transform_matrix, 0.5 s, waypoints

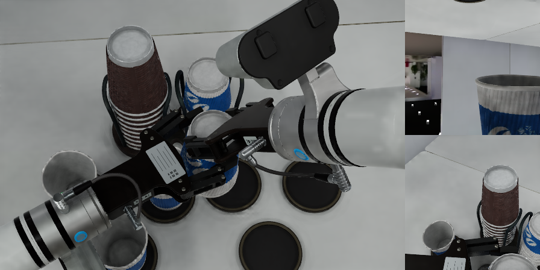R 391 18 263, 45 44 -78, 58 -81 -12, 55. L 386 27 248, 46 -89 0, 89 46 0, 63. Camera 110 57 782, 47 -4 -88, -8 -100 0
right matrix: 0.680 0.577 0.452 0.391 0.394 -0.808 0.439 0.018 0.618 -0.120 -0.777 0.263; gripper: 0.055
left matrix: 0.000 0.887 0.461 0.386 0.001 0.461 -0.887 0.027 -1.000 0.001 -0.001 0.248; gripper: 0.063

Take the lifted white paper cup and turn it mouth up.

right matrix: 0.681 0.577 0.450 0.390 0.395 -0.808 0.438 0.017 0.616 -0.121 -0.778 0.263; gripper: 0.053
left matrix: 0.000 0.884 0.468 0.387 0.002 0.468 -0.884 0.026 -1.000 0.001 -0.002 0.249; gripper: 0.055
